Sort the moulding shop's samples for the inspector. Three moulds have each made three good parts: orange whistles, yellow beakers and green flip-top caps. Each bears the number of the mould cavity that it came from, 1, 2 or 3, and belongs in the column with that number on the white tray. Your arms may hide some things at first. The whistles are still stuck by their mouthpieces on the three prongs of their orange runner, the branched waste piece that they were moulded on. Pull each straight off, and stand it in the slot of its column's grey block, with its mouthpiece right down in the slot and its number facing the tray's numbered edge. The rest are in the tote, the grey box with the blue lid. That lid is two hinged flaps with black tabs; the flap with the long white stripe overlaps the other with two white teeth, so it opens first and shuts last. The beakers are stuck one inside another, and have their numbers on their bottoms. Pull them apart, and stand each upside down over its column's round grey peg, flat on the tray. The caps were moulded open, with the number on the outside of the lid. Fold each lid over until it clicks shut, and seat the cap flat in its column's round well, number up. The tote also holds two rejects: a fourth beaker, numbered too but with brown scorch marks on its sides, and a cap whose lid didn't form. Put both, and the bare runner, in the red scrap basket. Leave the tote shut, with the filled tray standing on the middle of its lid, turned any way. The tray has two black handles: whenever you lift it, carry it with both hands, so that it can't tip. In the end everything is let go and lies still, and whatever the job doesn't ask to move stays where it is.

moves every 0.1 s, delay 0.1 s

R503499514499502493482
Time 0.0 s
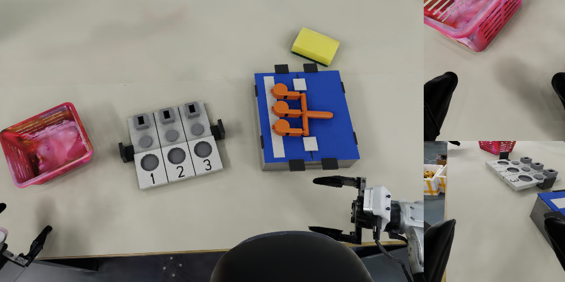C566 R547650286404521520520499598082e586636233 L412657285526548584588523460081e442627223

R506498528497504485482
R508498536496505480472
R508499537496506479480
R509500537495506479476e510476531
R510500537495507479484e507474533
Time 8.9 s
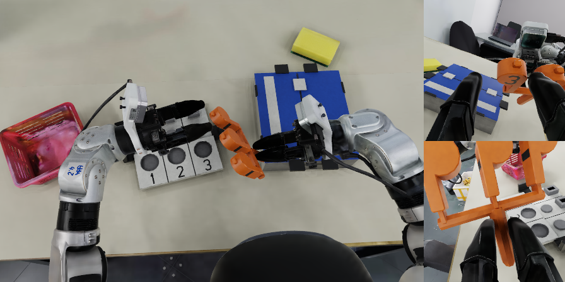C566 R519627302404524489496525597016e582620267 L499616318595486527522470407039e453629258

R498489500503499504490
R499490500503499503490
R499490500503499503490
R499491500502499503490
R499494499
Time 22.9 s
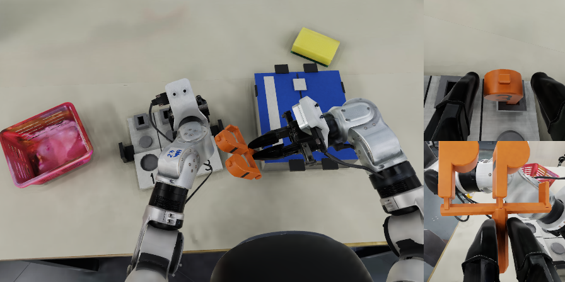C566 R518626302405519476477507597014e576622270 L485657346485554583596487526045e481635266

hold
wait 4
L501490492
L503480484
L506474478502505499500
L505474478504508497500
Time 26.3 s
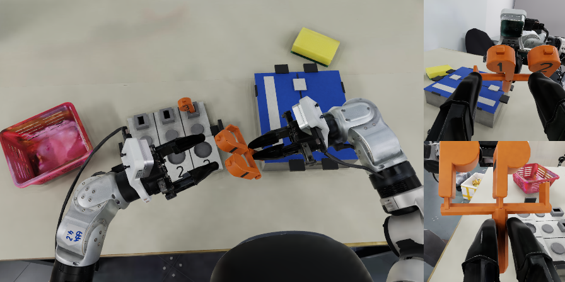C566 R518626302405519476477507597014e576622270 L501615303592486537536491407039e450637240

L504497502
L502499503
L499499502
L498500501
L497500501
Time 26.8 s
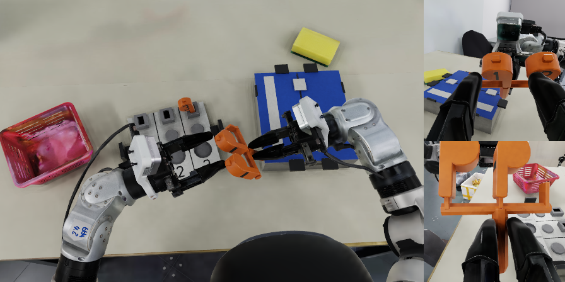C566 R518626302405519476477507597014e576622270 L503615303592485536535491407039e451637241

L496500502
L496500502
L496500502
L497500502
L498500501
hold
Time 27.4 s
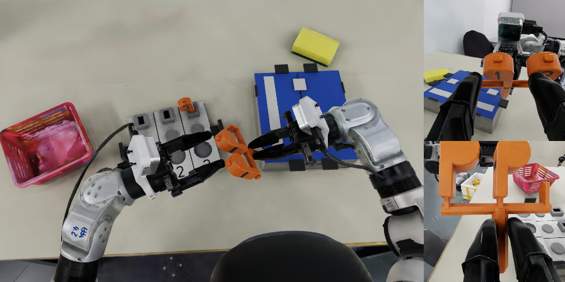C566 R518626302405519476477507597014e576622270 L502615303592485537536491407039e451637241

hold
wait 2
L502501502500502497500
L504502504499504493500
L508502506500505492500
L510502505500504493500
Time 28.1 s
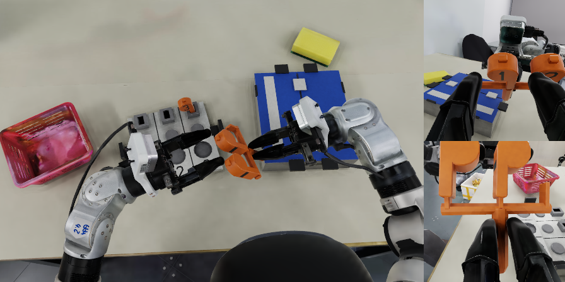C566 R518626302405519476477507597014e576622270 L502615305591480536534488407039e452638242

L513500504500503496500
L516498504
L515497503
L513499502
L509500501
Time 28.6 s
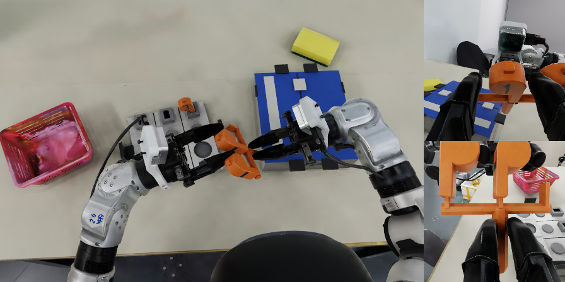C566 R518626302405519476477507597014e576622270 L507614307591475533530486406039e456639246

L506500499
L504500499501501501461
L504500499501501501461
L503500499501501501472
L503500499501501501472
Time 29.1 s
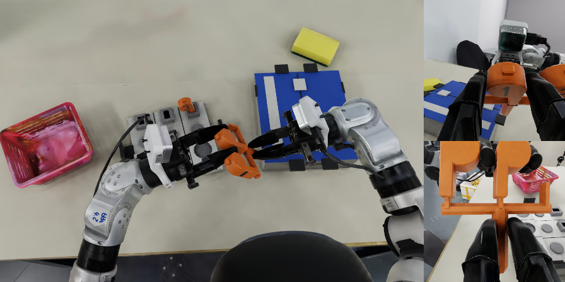C566 R518626302405519477478507597014e576622270 L508615307591476533530486406030e456640246

L503500499501501500472
L502500499
hold
L497495499
L493490498
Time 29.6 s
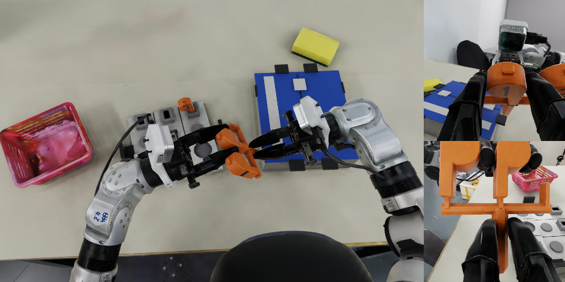C566 R518627302405519477478507597014e576622270 L509615307591476533530487406030e456639247

L490486497
L487483498
R502500502 L483478498
R504502503 L479474498503498498490
R505504503499502498490 L473474499503496498490
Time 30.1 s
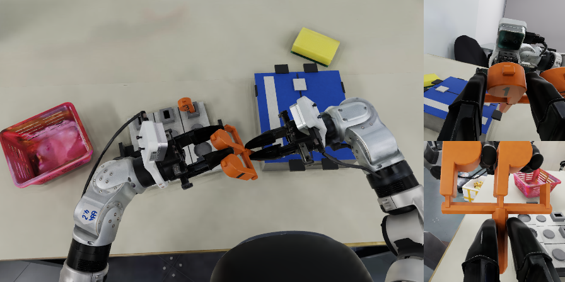C566 R516625301405517474474506597014e576622271 L506613306593480532529484406030e453637246

R508507504499503497490 L469474501502494498490
R504504502 L474494507496490502490
L477508514493485504490
L478515518492481506490
L479516520491480507490
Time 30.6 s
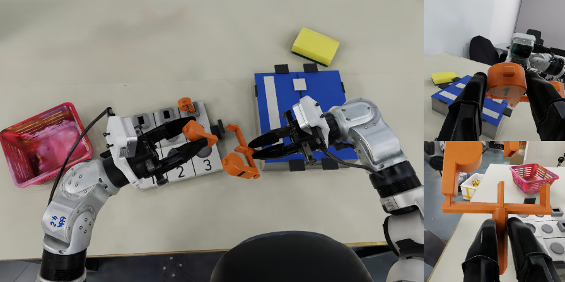C566 R518626302405519476477507597014e576622270 L495609308588484545542482411030e449634244

L478517520491479508490
L478517520491479507490
L478518520491479507490
L478518520491479508490
L477519519490479508490
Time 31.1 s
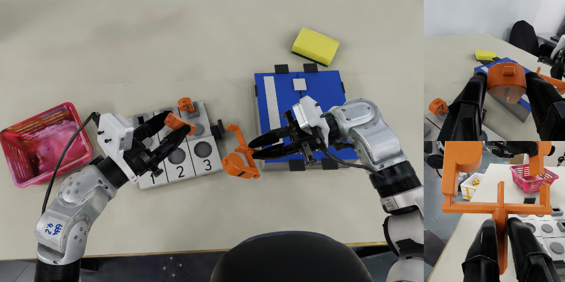C566 R518626302405519476477507597014e576622270 L486618316571502571569476432030e447633241

L477519519490480508490
L478519519491480508490
L478520519491480508490
L478522519490479507490
L478521519489479507490
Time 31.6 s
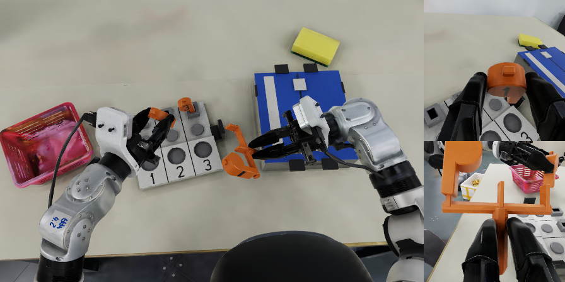C566 R518626302405519476477507597014e576622270 L476627324545521587589478460030e448633244

L478522519489480507490
L477523518489480508490
L477524518489479508490
L476523518489479508490
L475523518489479509490
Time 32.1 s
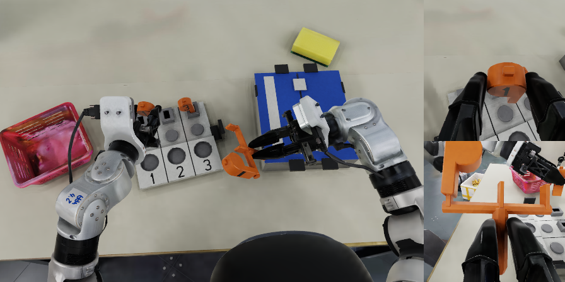C566 R518626302405519476477507597014e576622270 L468636331515538591598483491030e452634251

L475523518489479509490
L482516511493486506490
L484515509494488505490
L485514508495489505490
L486513510495488505490
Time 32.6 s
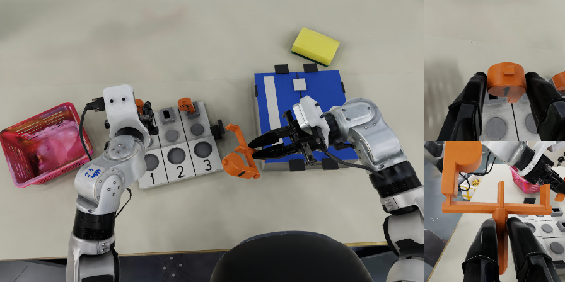C566 R518626302405519476477507597014e576622270 L462644336491551586599493515030e458633258

L489507506498492503490
L492506504499495502490
L494506503500497501490
L496508502
L497506502
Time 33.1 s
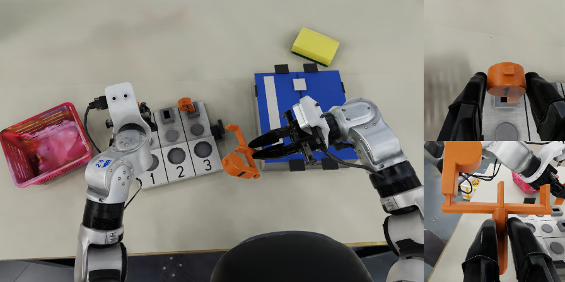C566 R518626302405519476477507597014e576622270 L459648337481554582597497524030e460633260

L497507502501498501490
L497507502
L497506502
L497503501
L497501501
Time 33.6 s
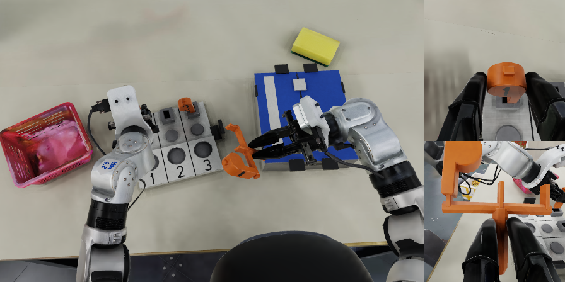C566 R518626302405519476477507597014e576622270 L458651338480554582597498525030e461634260

L498499501
L498499500
L498499500
L498499500
L498498501
L499498501
hold
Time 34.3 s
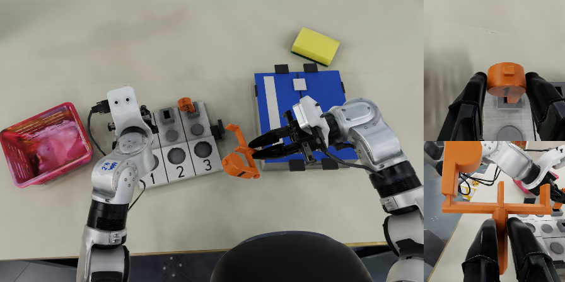C566 R518626302405519476477507597014e576622270 L458652338479554582597498526030e461635259

hold
L499501499502499500490
L499502498504499500490
L499502498504499500490
hold
L502502501
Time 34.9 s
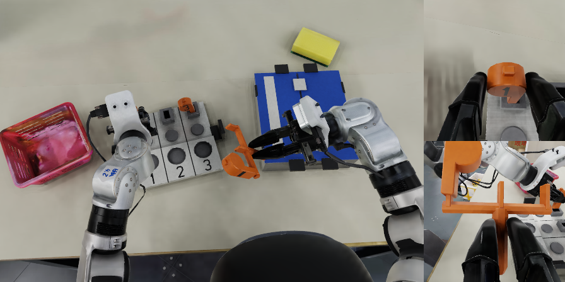C566 R518626302405519476477507597014e576622270 L457652337478551583596497527030e461636258

L502505501
L502508501
L501510500
L501510500
L500511500
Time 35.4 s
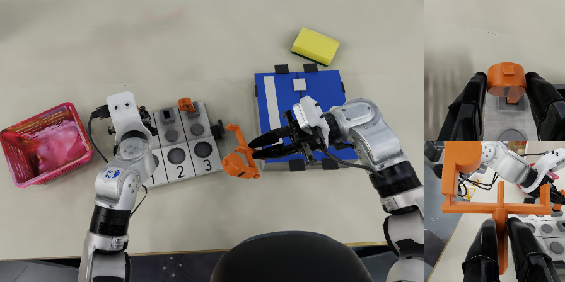C566 R518626302405519476477507597014e576622270 L457654338478550584596497527030e461636257

L501511499
L501512499
L500509499
L500506499
L501504499
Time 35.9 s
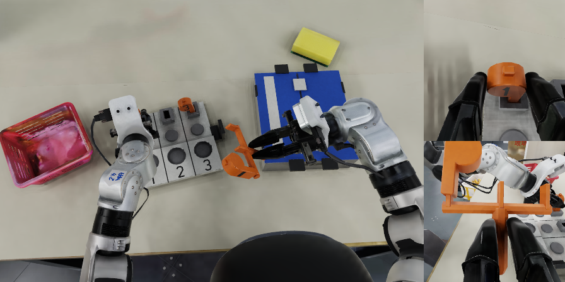C566 R518626302405519476477507597014e576622270 L457657338478550584596497527030e461637257

L501504499
L501503499
L501503499
L500503499
L500502499
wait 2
L500501500499500500518
L500501500500500500518
L500501500500500500514
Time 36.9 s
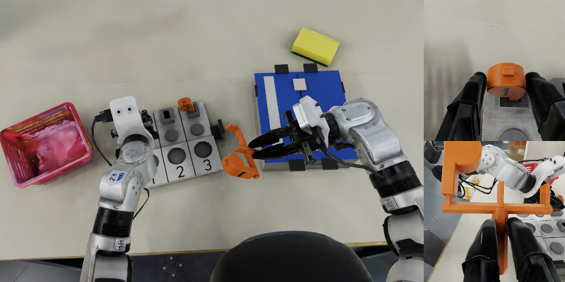C566 R518626302405519476477507597014e576622270 L457657337478550584596497527038e461637257

hold
hold
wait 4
L503490492
L505480483
L509475477501505498500
